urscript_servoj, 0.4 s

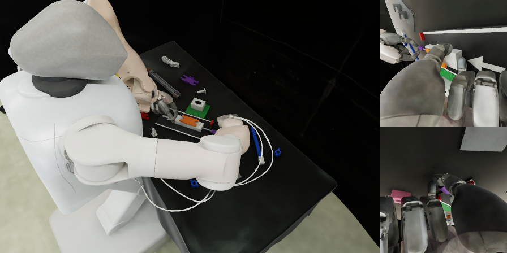R joints 88 -38 -36 73 -107 -14 12, 498 -137 17, 8 9 -99, -75 -65 -12, 1, tips -38 -92 192, -37 -97 190, -22 -78 97, -3 -80 91, 16 -85 80. L joints 100 -31 -49 109 -4 -47 -20, 370 53 31, -4 -66 -75, 57 61 -55, 26, tips -43 79 195, -42 114 195, -25 78 97, -3 80 93, 15 86 83. Camera -18 -594 950, 36 49 -79, 80 -61 -1
servoj([1.5411, -0.6595, -0.6251, 1.2676, -1.8738, -0.2473, 0.2120]) # right
rq_move(252) # right
set_thumb([-0.038, -0.092, 0.192]) # right
set_index([-0.037, -0.097, 0.190]) # right
set_middle([-0.022, -0.078, 0.097]) # right
set_ring([-0.003, -0.080, 0.091]) # right
set_little([0.016, -0.085, 0.080]) # right
servoj([1.7487, -0.5367, -0.8482, 1.9111, -0.0622, -0.8200, -0.3429]) # left
rq_move(188) # left
set_thumb([-0.043, 0.079, 0.195]) # left
set_index([-0.042, 0.114, 0.195]) # left
set_middle([-0.025, 0.078, 0.097]) # left
set_ring([-0.003, 0.080, 0.093]) # left
set_little([0.015, 0.086, 0.083]) # left

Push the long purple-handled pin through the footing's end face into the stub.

servoj([1.5419, -0.6507, -0.6267, 1.3148, -1.8825, -0.2351, 0.1637]) # right
rq_move(247) # right
rq_move(182) # left
set_thumb([-0.043, 0.080, 0.195]) # left
set_index([-0.042, 0.113, 0.195]) # left
